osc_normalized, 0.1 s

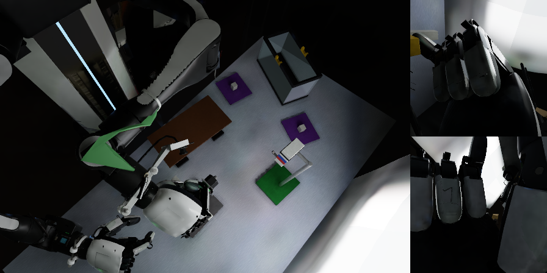R 410 -165 87, -8 99 -12, -98 -10 -18, 44, tips 39 102 69, 40 34 75, 23 74 8, 39 72 -5, 53 72 -17. L 456 -17 265, 0 9 -100, 100 7 0, 16, tips 31 -94 70, 31 -51 72, 19 -74 9, 32 -73 -5, 47 -73 -20. Camera 541 -50 857, -27 23 -93, 65 76 0

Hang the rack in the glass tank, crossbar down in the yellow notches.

[0.000, 0.000, 0.000, 0.000, 0.000, 0.000, -0.06, 0.000, 0.000, 0.000, 0.000, 0.000, 0.000, 0.000, 0.000, 0.000, 0.000, 0.000, 0.000, 0.000, 0.000, 0.000, 0.000, 0.001, 0.004, 0.000, 0.000, 0.000, 1.00, 0.000, 0.000, 0.000, 0.000, 0.000, 0.000, 0.000, 0.000, 0.000, 0.000, 0.000, 0.000, 0.000, 0.000, 0.000]
